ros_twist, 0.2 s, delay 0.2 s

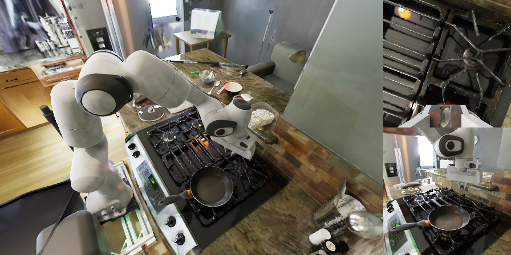R 528 -179 206, 0 1 -100, 36 -93 -1, 8. Camera 109 -512 872, 38 60 -71, 85 -53 0

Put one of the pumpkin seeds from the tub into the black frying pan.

twist: {linear: {x: -0.116, y: -0.044, z: -0.149}, angular: {x: -0.01, y: 0.05, z: -0.17}}
gripper: {position: 0.004}
